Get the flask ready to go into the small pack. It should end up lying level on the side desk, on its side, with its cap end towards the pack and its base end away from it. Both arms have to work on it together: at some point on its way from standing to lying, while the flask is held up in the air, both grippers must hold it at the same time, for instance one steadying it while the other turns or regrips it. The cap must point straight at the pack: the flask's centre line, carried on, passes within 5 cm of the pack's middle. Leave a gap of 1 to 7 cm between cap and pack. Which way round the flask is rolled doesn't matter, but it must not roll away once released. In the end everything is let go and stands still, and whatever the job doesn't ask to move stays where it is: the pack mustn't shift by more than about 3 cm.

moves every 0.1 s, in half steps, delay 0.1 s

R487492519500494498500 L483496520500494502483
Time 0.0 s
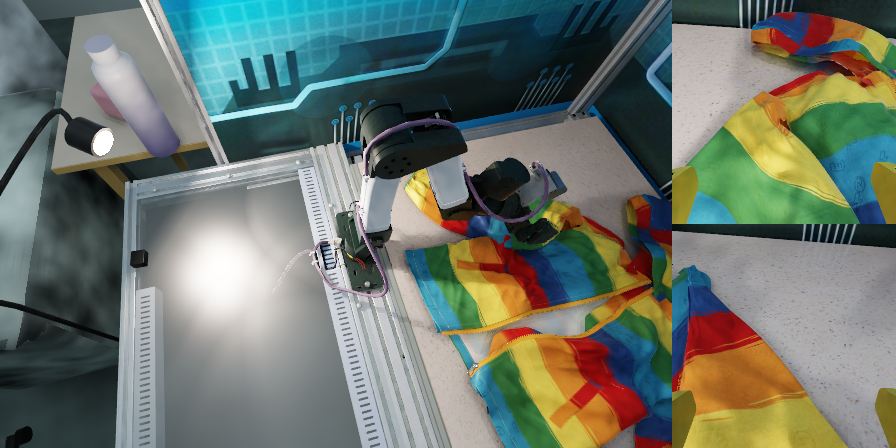C562 R648676215591537520525492403093 L617671349593535506512485402093

R475486541503488497500 L465490541501488504483
R450474576506478493500 L432486576500476508491
R432458601509472488500 L408476597502468509500
R416452613512468484500 L387484606501464511500
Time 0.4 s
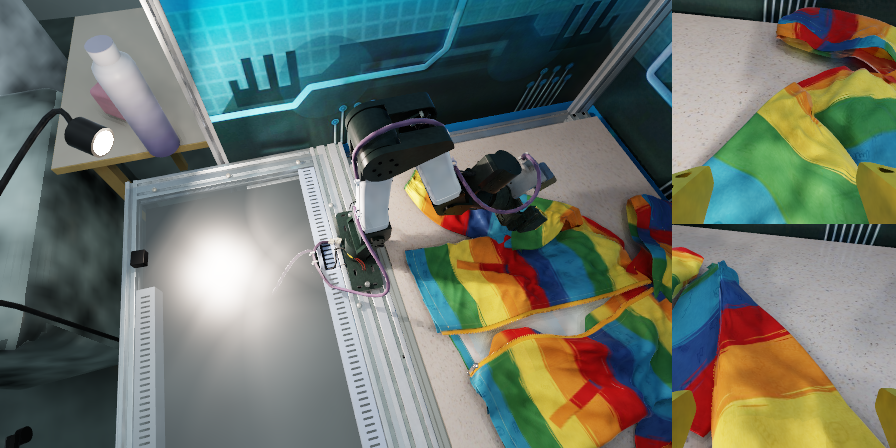C562 R643675223589536529534492406093 L611670357591538515522485404077

R409454611514468487500 L378500604500462516500
R404460606514468487500 L367518597497462522500
R400458603514468485500 L363524588496462524500
R395464598515468487500 L357528578494462523500
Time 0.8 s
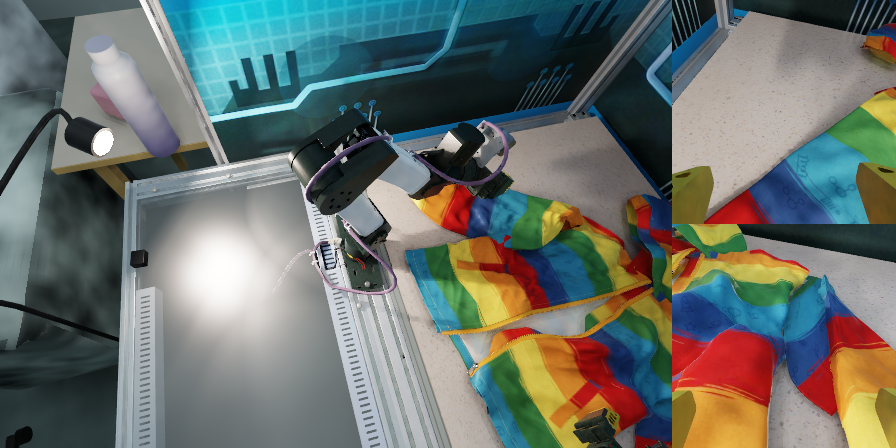C562 R625672244580532550555492417093 L591666377583541539547486413077

R392462595515468487500 L355530569494462523500
R387460590517468488500 L352530558493460521500
R384458585519468488500 L350530549493460519500
R380462576519468488500 L350526539494460517500
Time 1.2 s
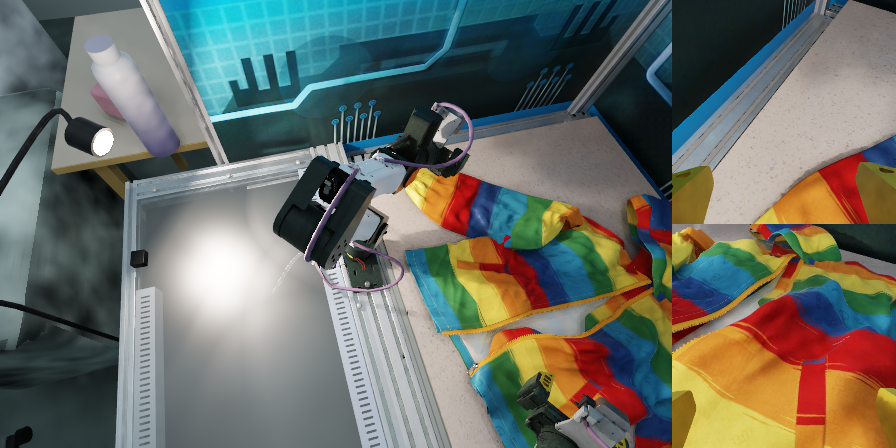C562 R604671260566529569574491433093 L566667392564547561572490431077

R378468569519468490500 L352524531494460517500
R372476559516466494500 L355520518496462516500
R366478551516466494500 L359518511497462514500
R362476542516466494500 L364514501499462512500
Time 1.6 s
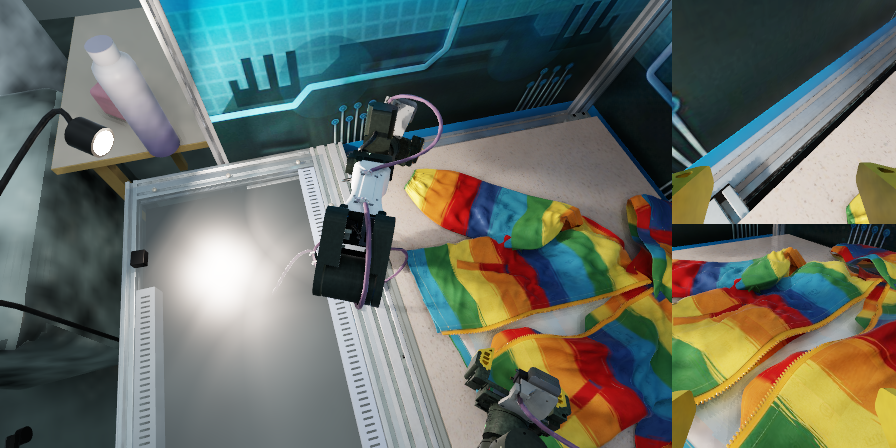C562 R581669272548523585588491453093 L538669400539551577590495457077

R359478535516464494500 L369512496500464510500
R359476529516466494500 L371506489503464511500
R357472527518466494500 L372502485505464512500
R354468524519466497500 L368494482509464513500
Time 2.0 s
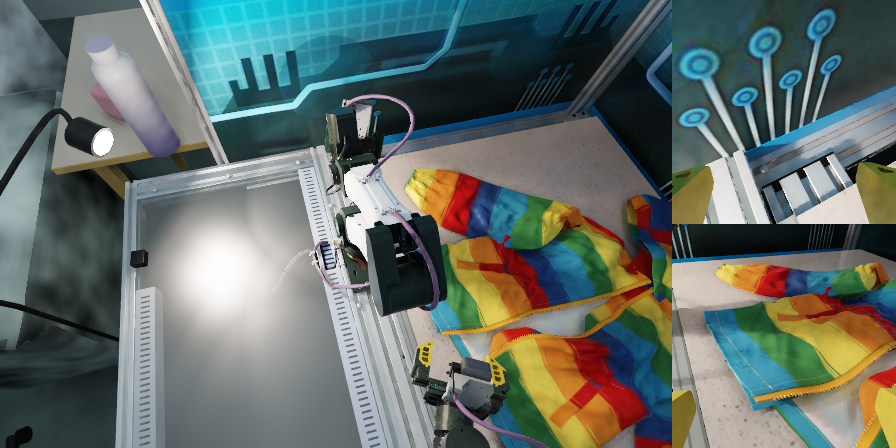C562 R555670277526520594597490476093 L512670401512553584599500486077

R353460528521466497500 L365488481511464513500
R350450533525466498500 L360476482515466514500
R347450534525468500500 L357466485518468517500
R349450537525468500500 L352448484521470522500
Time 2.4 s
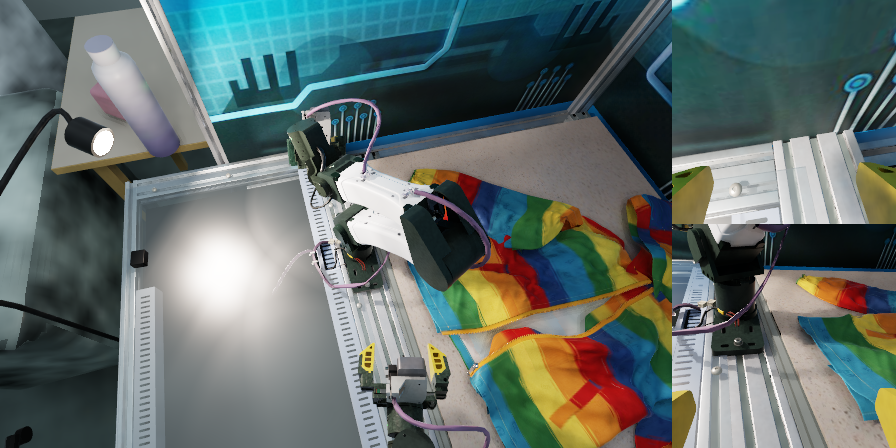C562 R529670279503516599599488499093 L488672395485552584599502516077

R348450539522470501500 L345428486526472529500
R349448545524470502500 L339410483529474534500
R346448548522470501500 L336406478530476538500
R345448552522470501500 L338404472529478540500
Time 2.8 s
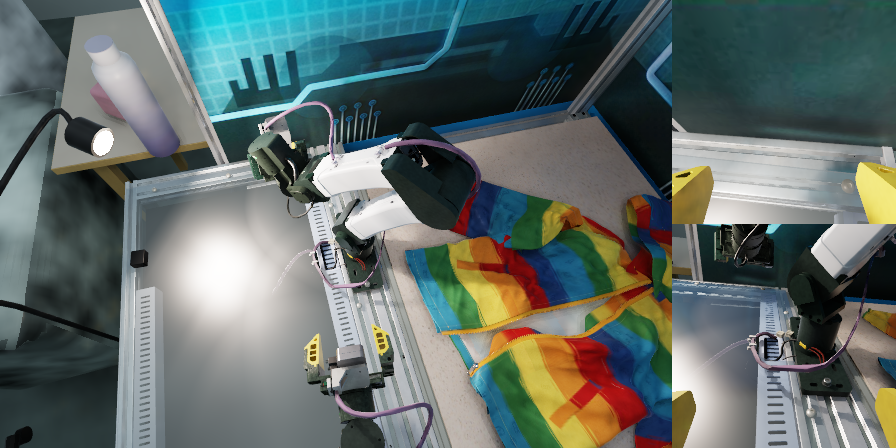C562 R504665285485508599598487516093 L463670388464548580592503539077

R344446554523468499500 L337406468527480540500
R349444562521468499500 L337404466525480539500
R356446567519468497500 L336402464525480539500
R377446573516470494500 L337402468528482538500
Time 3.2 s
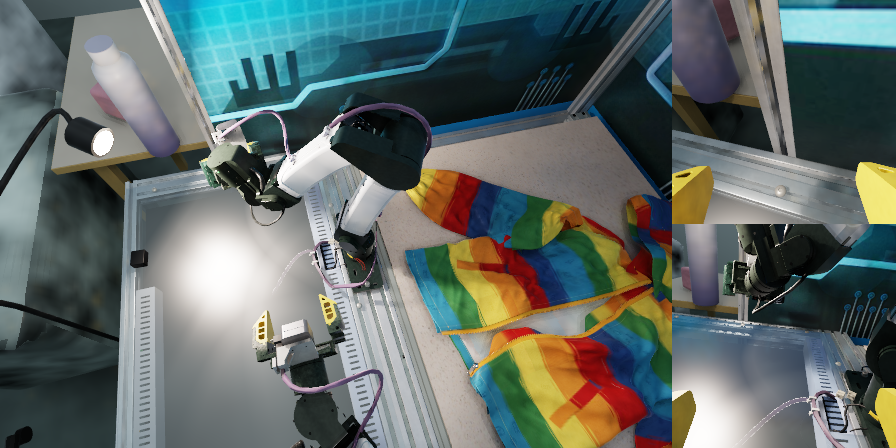C562 R482656295473495596596487527093 L437664380446536576583509555077

R394448577513472491500 L338404472530482536500
R422456575509478490500 L347400495533486535500
R440464578507482489500 L356394516535488533500
R461486575502488490500 L383384539539492532500
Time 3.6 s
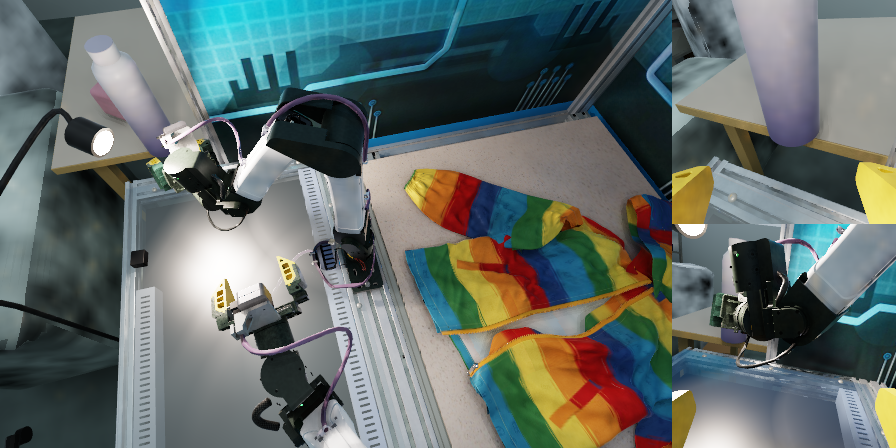C562 R466645306462486591592485536093 L412656377434520572575511565077

R470502573499490489500 L405378553542492529500
R471516559496492491500 L440378561541498525500
R469520550496492493500 L459378564542502521500
R474520539498494493500 L478384548539502516500
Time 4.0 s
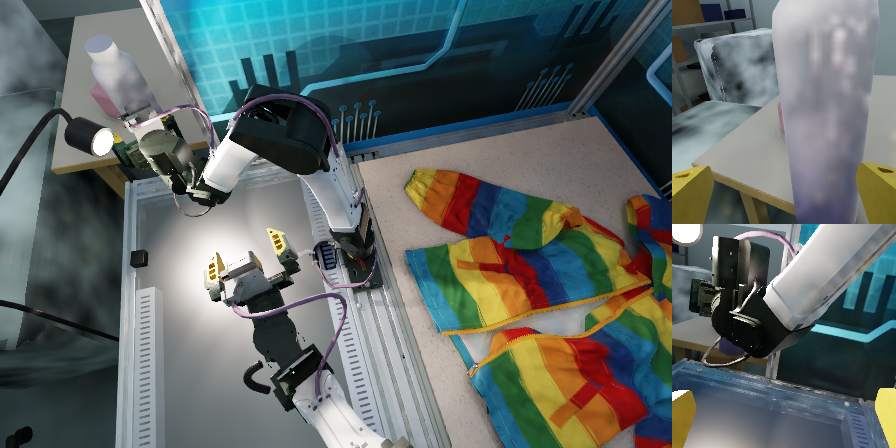C562 R463642316460486590591483538093 L398643384431500573573507568077

R479518534497496495500 L485392537536504513500
R488514524 L493406527531504510500
R493508519 L495416519525504508500
R497504514 L499432514521504507500
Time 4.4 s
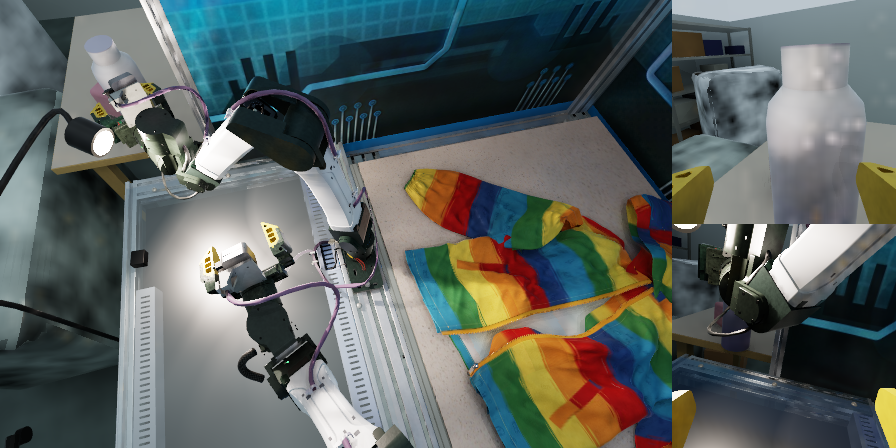C562 R460645319459488590590482539093 L396630390434485573574500567077

R497502514 L501438513517504508500
R497500514 L501448511512502509500
R497500514 L502456509510500509500
R497500514 L501464506506500508500
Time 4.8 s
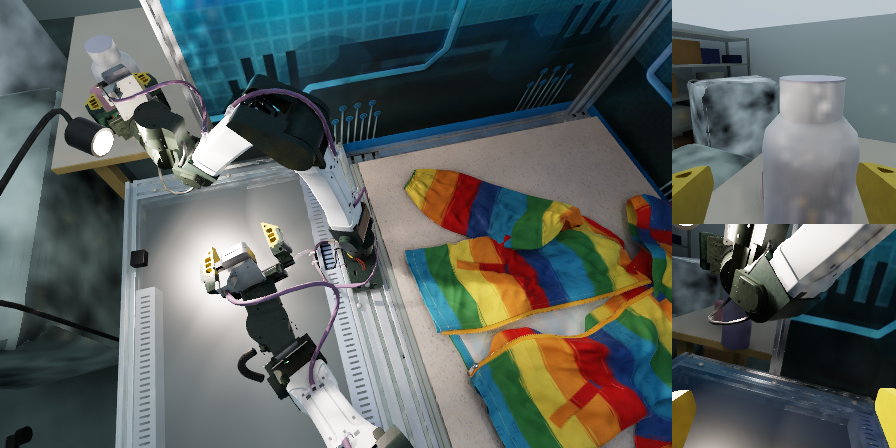C562 R460645319458488590590482539093 L396626391435481574575496566077

R497500514 L501466506506500508500
R497500514 L501466506506500510500
R497500512 L499466506506500510500
R499502506 L501466506506500510500
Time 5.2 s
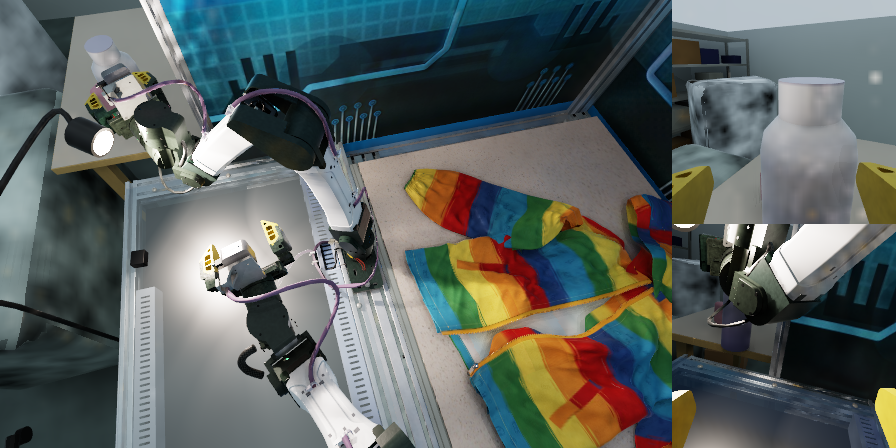C562 R460645321458488590590482539093 L396625391435481574575495565077

L499466506504498509500
L499468506504498509500
L499468506504498509500
L499468506504498509500
L499468506504500509500
L501468506504500509500
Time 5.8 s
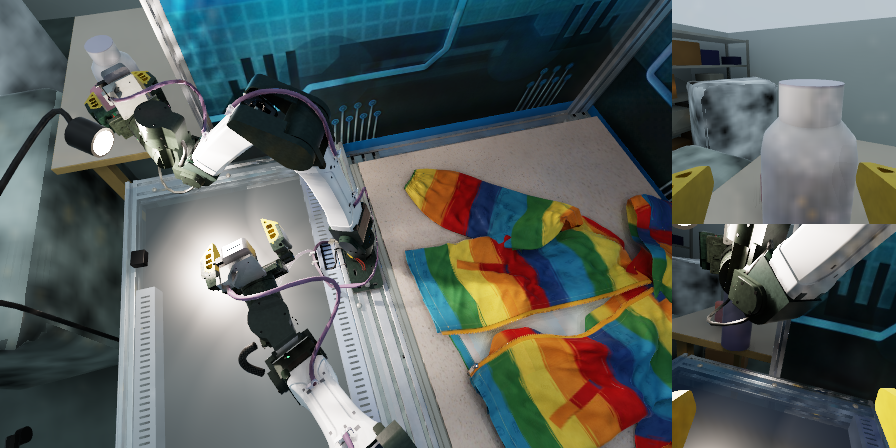C562 R460645321458488590590481540093 L396625391435480573575496565077

L501474504504500507500
L501480504503500505500
L501480504503500505500
L501480504503498505500
L501480504503500505500
L501480502503500505500
L500480502503500505500
L501480502503500505500
L500482502503500505500
L500480502503500505500
L501480502503500505500
L492494515500500498505
L484508525498502491505
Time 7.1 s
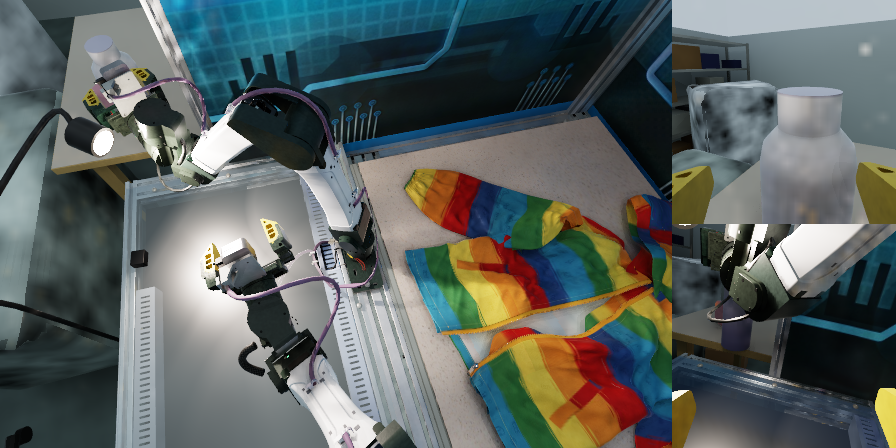C562 R460645321457488590590481540093 L396624391435479573576496565077

L475506541498504491500
L469512552497506489500
L468512556499506489500
L471506552499506489500
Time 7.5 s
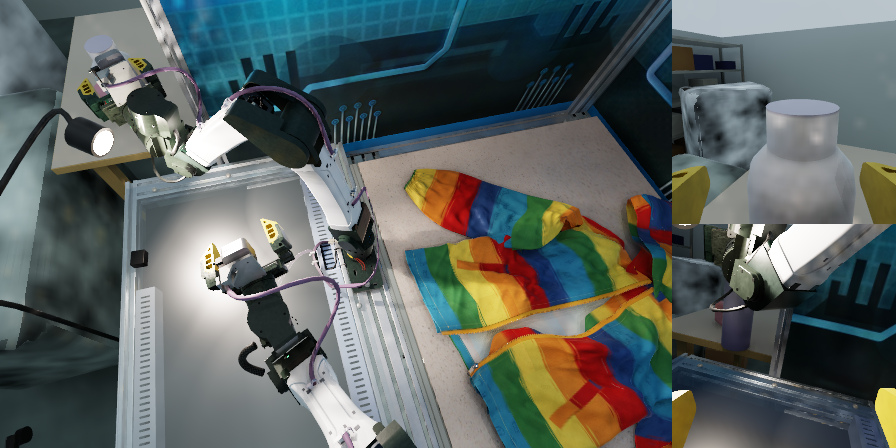C562 R460645321457488590590481540093 L393622397438479575578496563081

L474504545500506492500
L475502541499504494500
L477506535499504494500
L479510534498506493500
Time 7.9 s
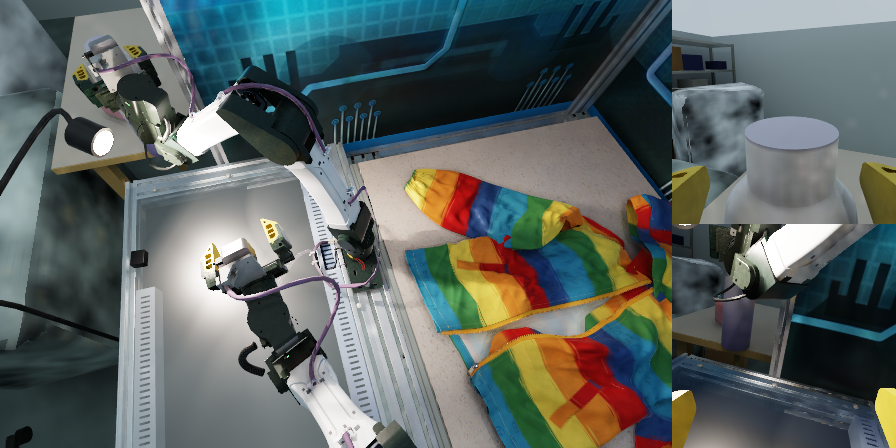C562 R460645321457488590590481540093 L390620404441479578580496560081

L483510527498504493500
L486512523498504493500
L491512520497504495496
L491514518497504495500
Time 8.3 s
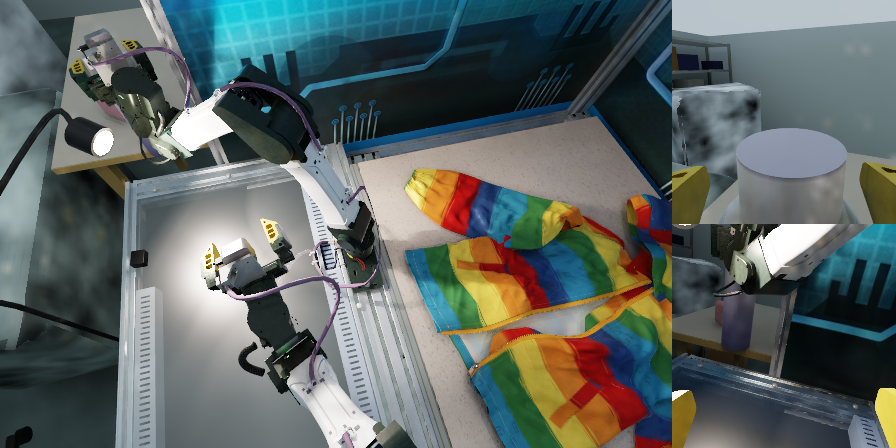C562 R460645321457488590590481540093 L388619407442479578581496559080

L497504512500502500494
L501490506503500505500
L503490505503500505500
L503492505503502505500
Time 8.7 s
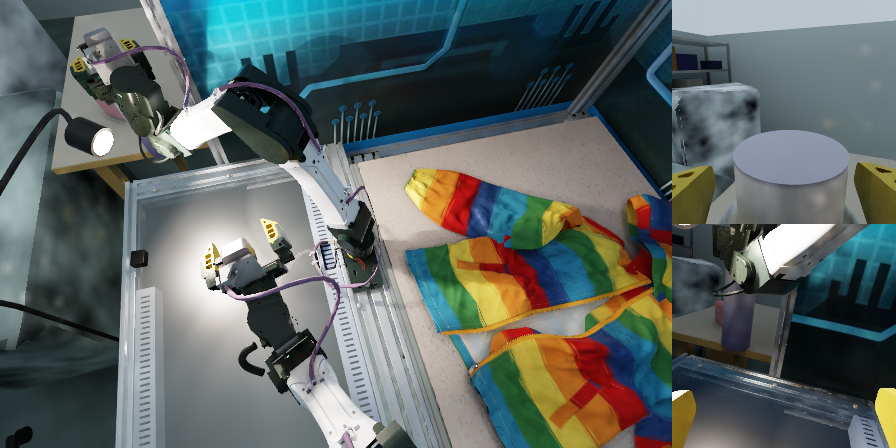C562 R460645321457488590590481540093 L388619408442479579581496559075

L501492504
L501494506
L501496506
L501496506
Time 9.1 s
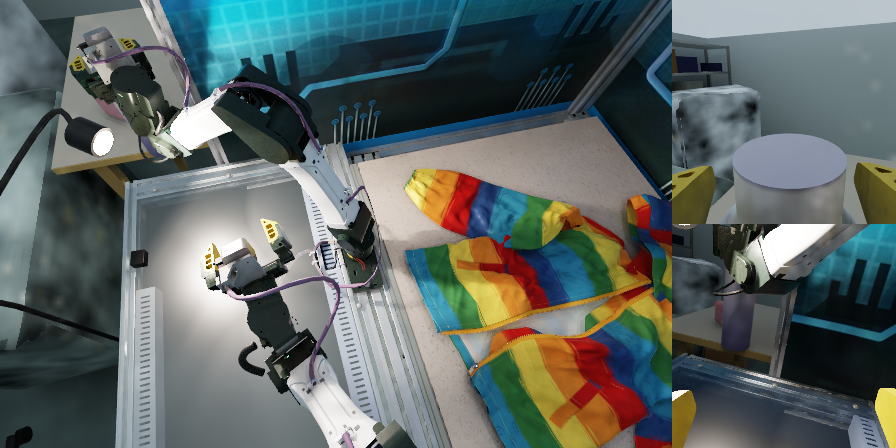C562 R460645321457488590590481540093 L388618408442478579581496559075

L501496506
L501496506
L501496506
L501498506
L499498504
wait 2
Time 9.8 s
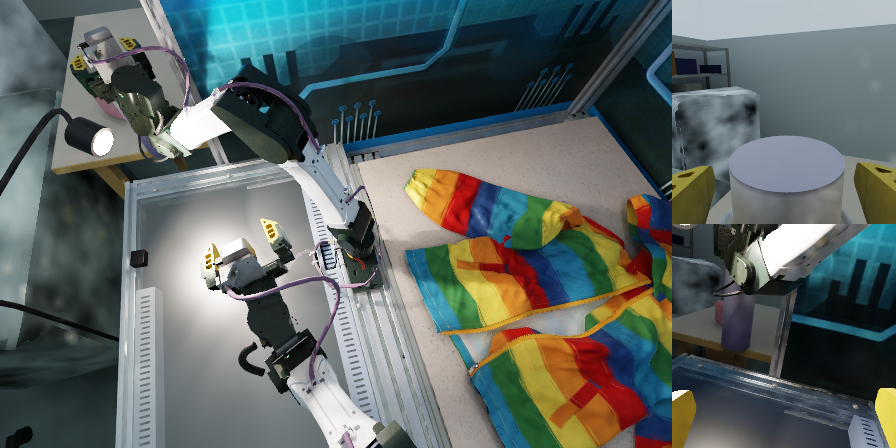C562 R460645321457488590590481540093 L388618408443477579581497558075

hold
hold
hold
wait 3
L502500500500500502485
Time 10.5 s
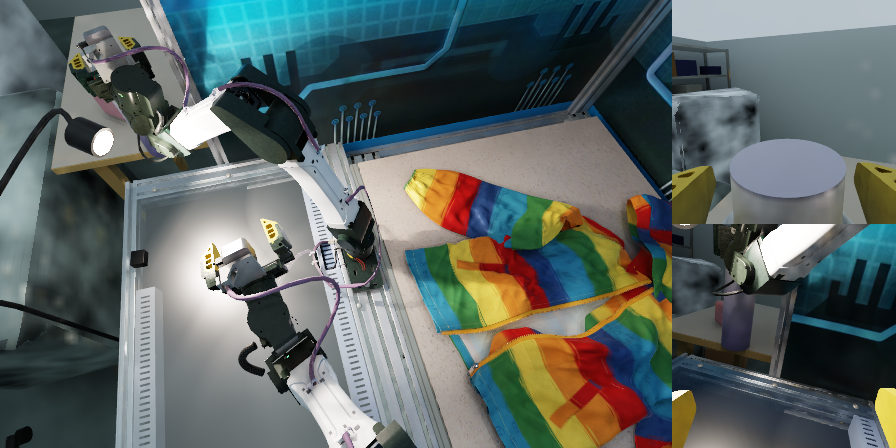C562 R460645321457488590590481540093 L388618408443477579581497558075

L502500500500500500485
L502500500500500500492
hold
hold
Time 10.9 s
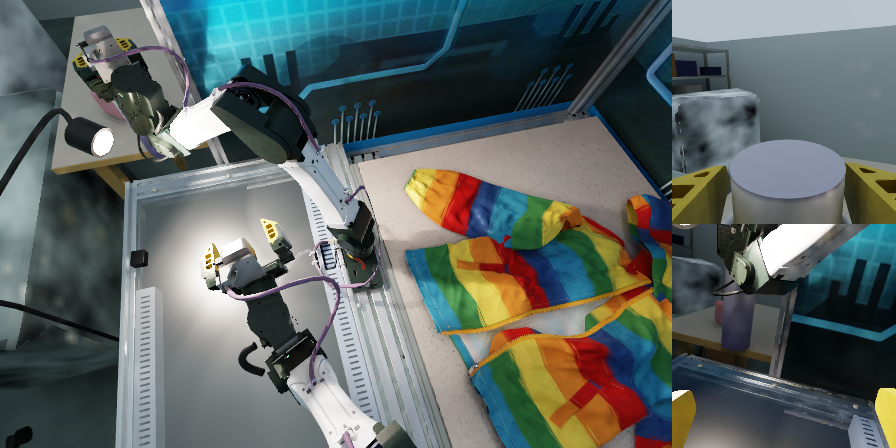C562 R460645321457488590590481540093 L388618408443477579581497558060

hold
L502500500500500502471
L502496500500500502471
L504490499501500502480
L507480498503500505480
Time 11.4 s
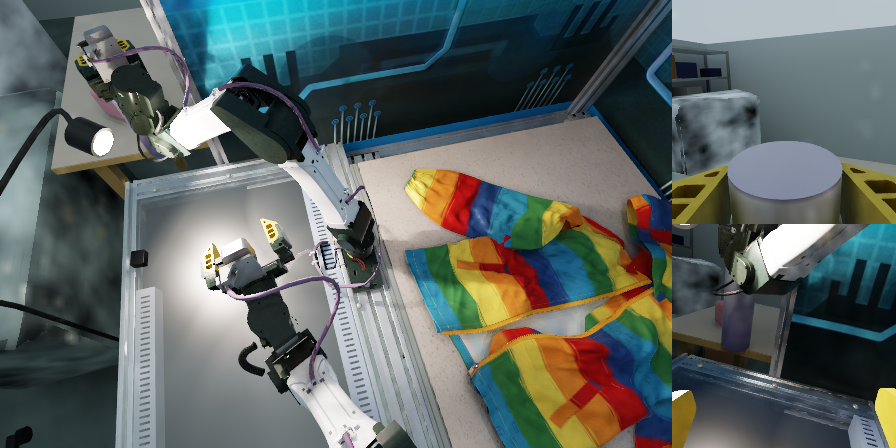C562 R460645321457488590590481540093 L388618408443476579581498558052

L511468497504500509480
L514456495505500512490
L514458495505500512490
L514458495505500512490
L514458495505500512490
L514458495505500512490
L514458495505500512490
L514458495505500512490
L514460495505500512490
L514460495505500512490
L514462495505500512490
L514462495505500512490
L514462495505500512490
L514462495505500512490
L514462495505500512490
L512462495505500512490
L512462495503500511490
L512464495503498511490
L510464494503498511490
L510464494503498511490
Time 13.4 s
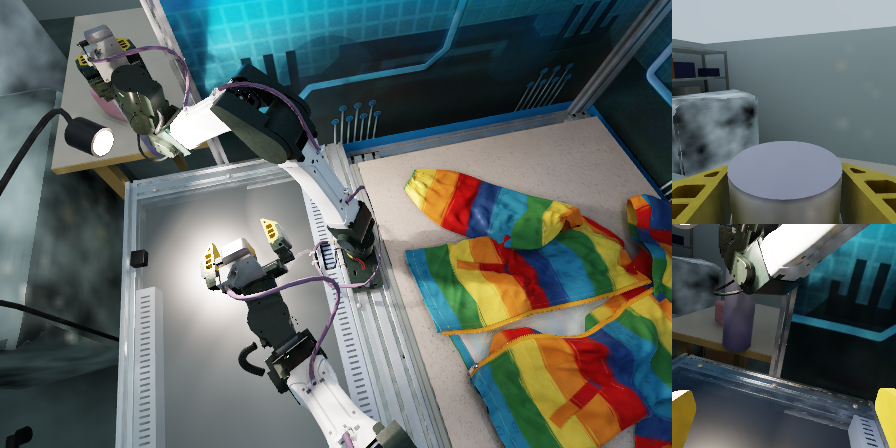C562 R460645321457488590590481540093 L388617409444476579582497557052

L508464492503498511490
L508464492503498511490
L508464492503498511490
L508464492503498511490
L507446489503498511490
L507428487503496511490
L512400478503496513490
L516374469504496516490
L512378468505496514490
L508394469503496511490
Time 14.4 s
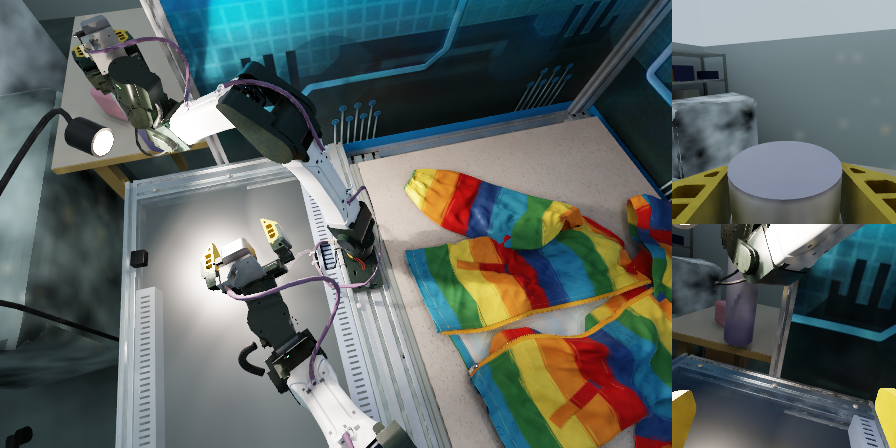C562 R460645321457488590590481540093 L390611408444475579582498557052

L500430475501496504490
L491464479
L485486484498496493490
L483494485498496493490
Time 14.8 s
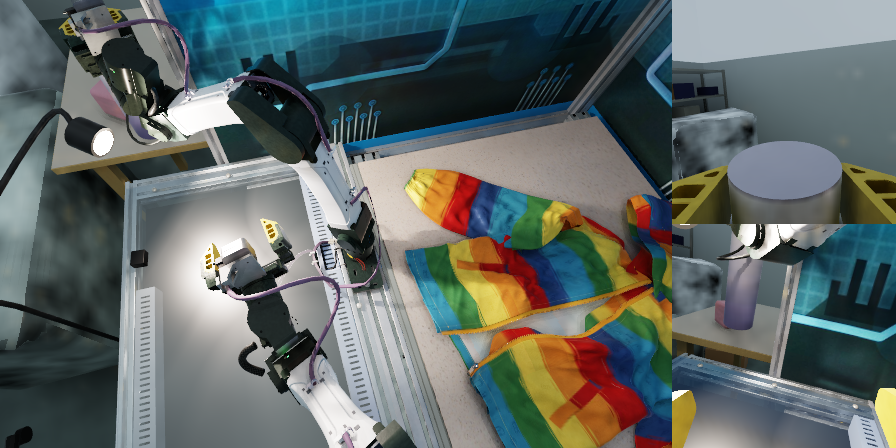C562 R460645321457488590590481540093 L392602407446471579583501556052

L482510491496496491490
L480530499495496488490
L480526497497496489490
L481522495496496491490
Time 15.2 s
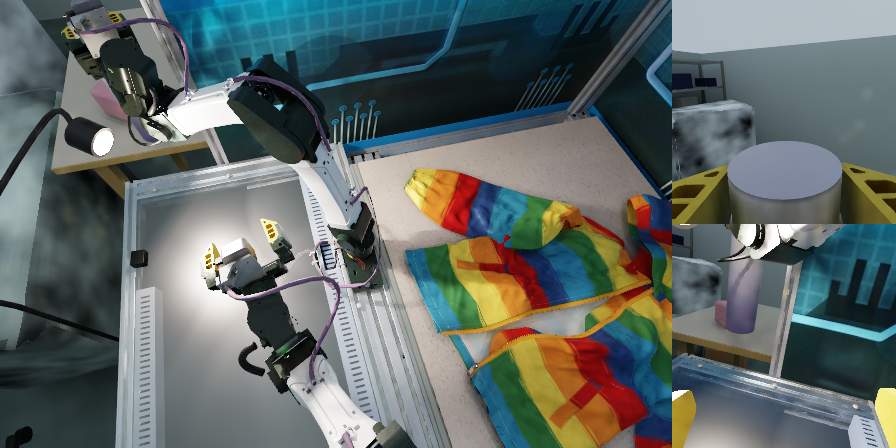C562 R460645321457488590590481540093 L392604408445474580583499556052

L479520493498494493490
L481520493498494493490
L481518493498494493490
L480518491498494493490
L480518491498494493490
L480518491498494493490
L480518491498494493490
L480518491498494493490
L483518494498496493490
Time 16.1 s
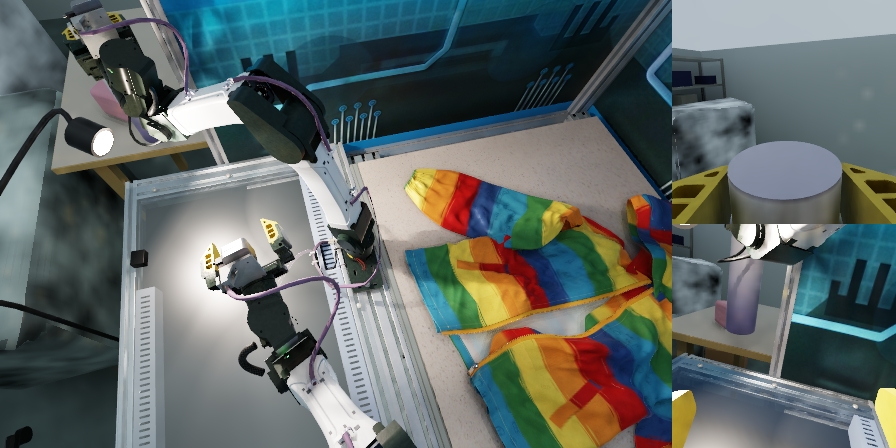C562 R460645321457488590590481540093 L391604408445475580583498556052

L484514496497496495490
L486510497
L487508495
L489506495
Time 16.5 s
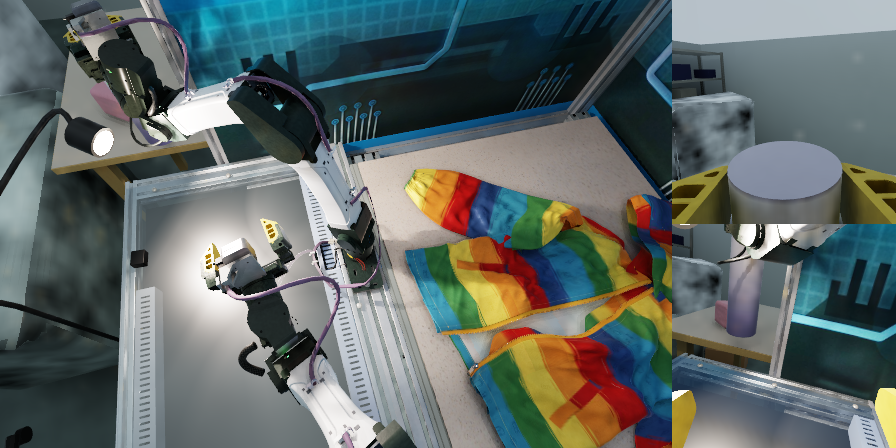C562 R460645321457488590590481540093 L391606408445478580583497556052

L489504495
L489504495
L489504495
L489504495
L489504495
L489504495
L491502496
L491504496
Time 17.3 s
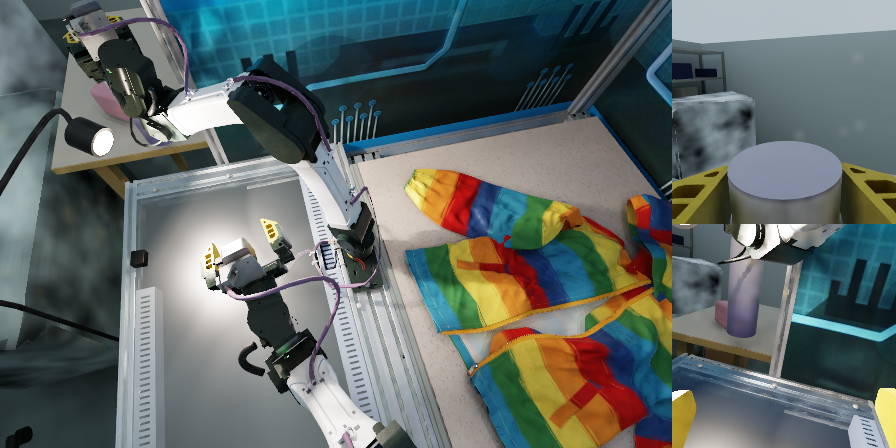C562 R460645321457488590590481540093 L391606408444478580582496557052

L492502498
L492502498
L494502499
L494502499
L494502499
L494500499
L494500499
L494500501
L494500501
L496500499
L496500499
L496500499
L496500499
L490482475500488500490
L484464449500476500490
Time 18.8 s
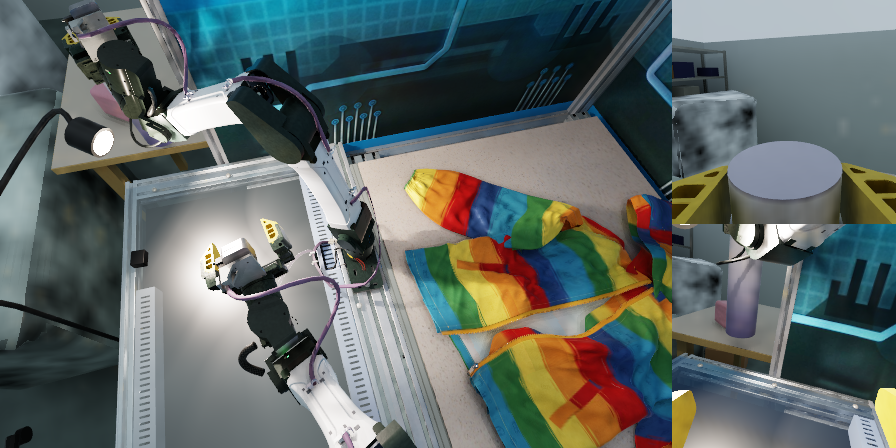C562 R460645321457488590590481540093 L390606407443478579582496558052

L498460407497458495490
L520448371493446494490
L571438361491442496490
L609434368488446499490
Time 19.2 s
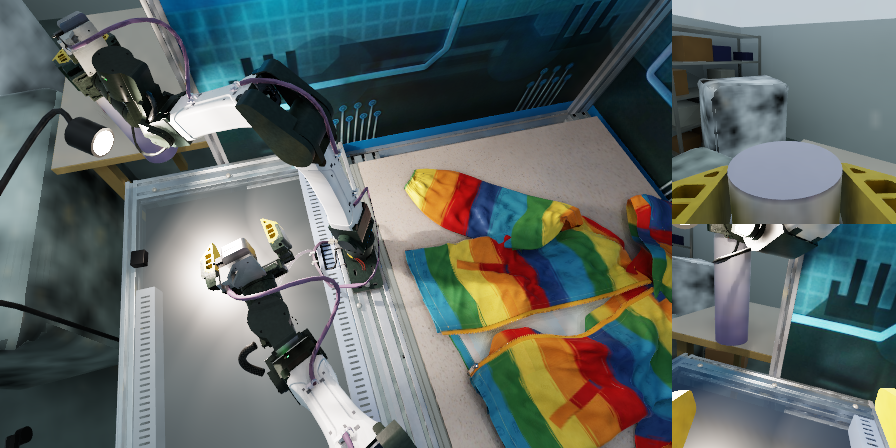C562 R460645321457488590590481540093 L386609398430485570571493570052

L635446395490454498490
L641470413493462494490
L630498407497466487490
L618518399502470482490
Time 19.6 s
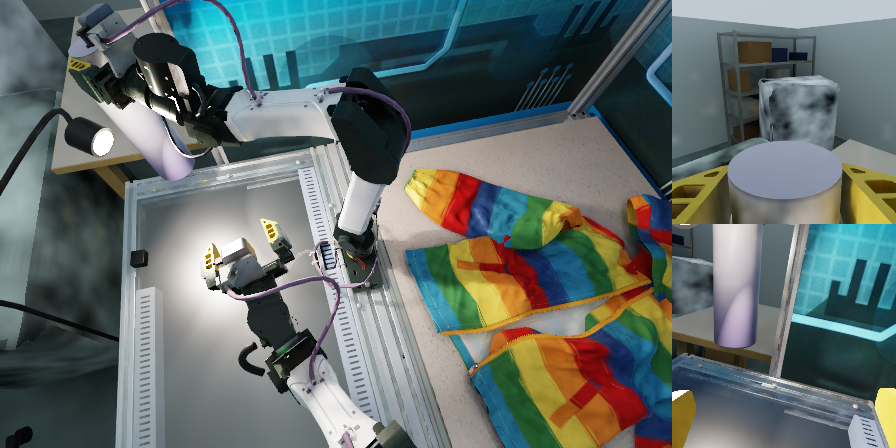C562 R460645321457488590590481540093 L405597377413487548549496587052

L604528404502482482490
L592530410502490484490
L579532414501492486490
L573534429503496486490
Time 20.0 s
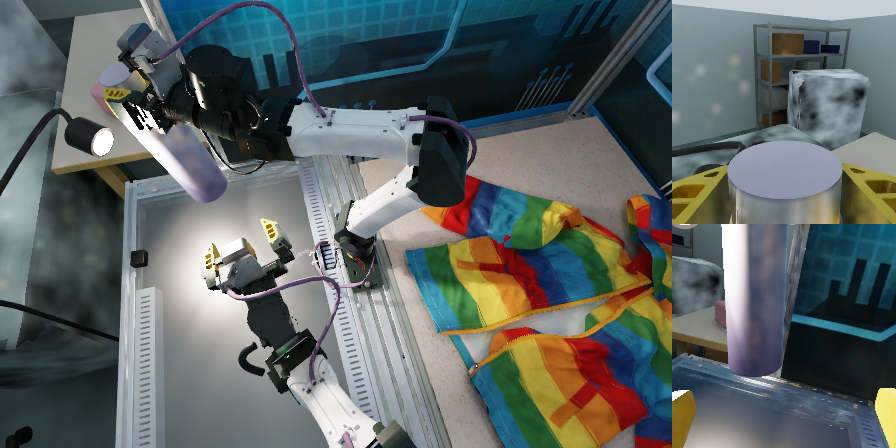C562 R460645321457488590590481540093 L424596358406492532532494594052

L566538448505502487490
L560540459505504487490
L552538472507506489490
L546536480506508491490
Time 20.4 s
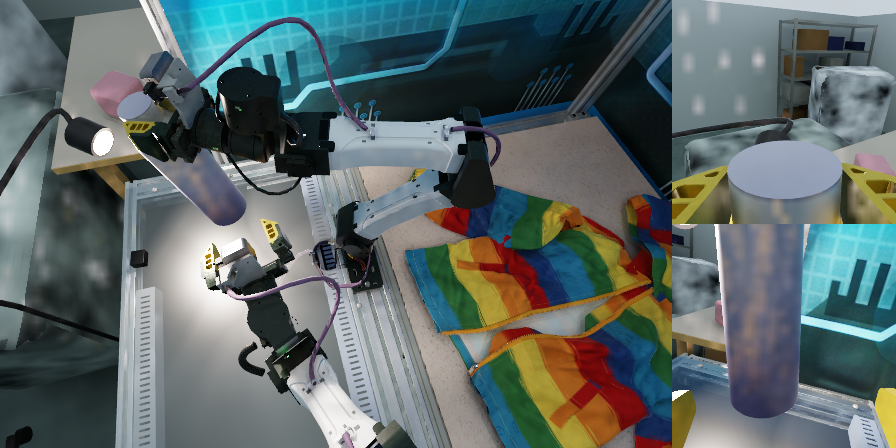C562 R460645321457488590590481540093 L433597344403494523523493597052

L537532493506510491490
L531528499506510493490
L523516508505510495490
L519506513504510499490
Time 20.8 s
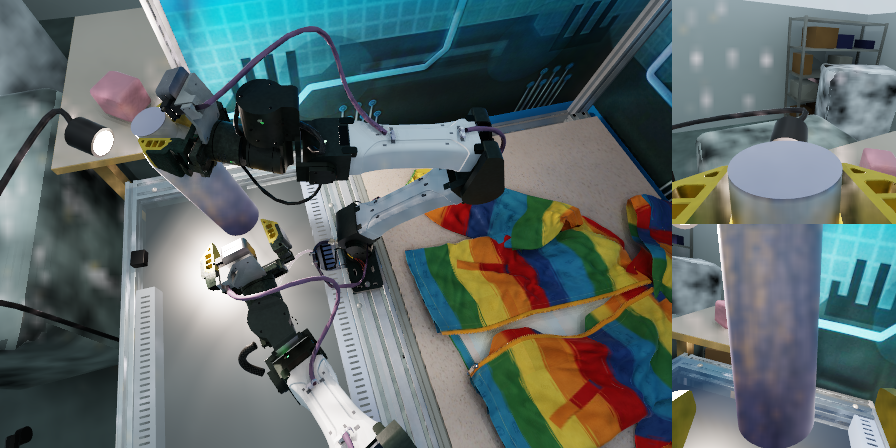C562 R460645321457488590590481540093 L439598339402495519520492598052

L513506515504510499490
L511506515504510499490
L509506515504510501490
L509506515504510501490
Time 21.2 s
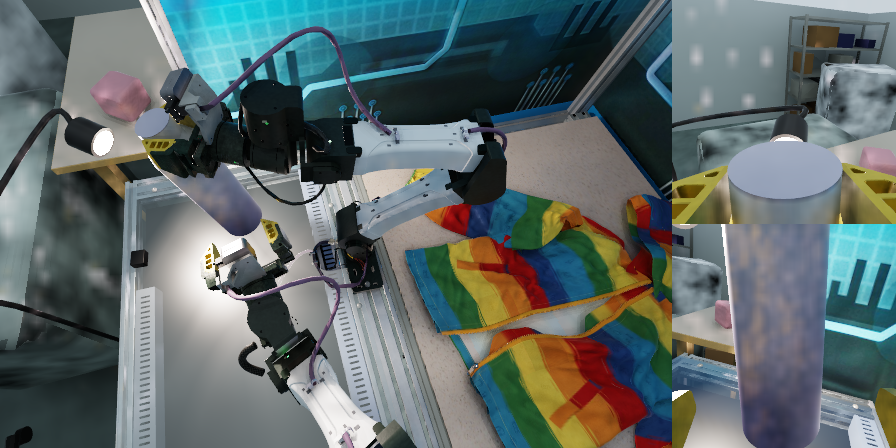C562 R460645321457488590590481540093 L440599339402496519519492598052

L509504515504510501490
L509504515504510501490
L509504515504510501490
L509504515504510501490
L509504515504510501490
L507506514502510500490
L503510511502508499490
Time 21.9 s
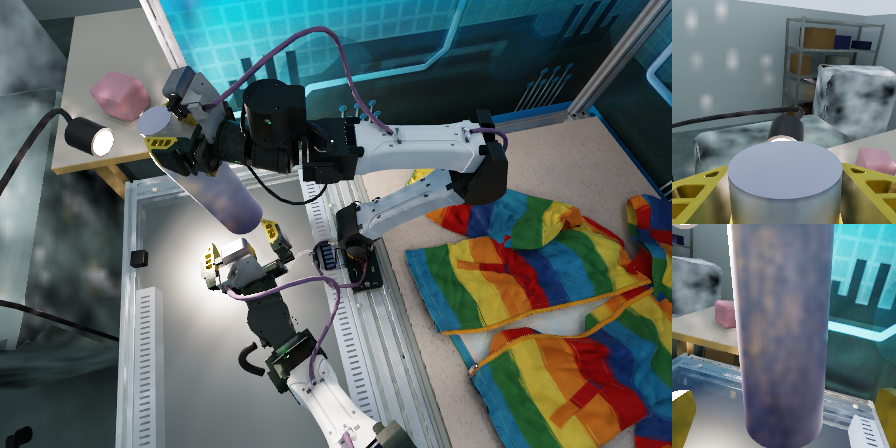C562 R460645321457488590590481540093 L440598339402495520521491597052

L499510506
L497508503
L498506501
L498508501
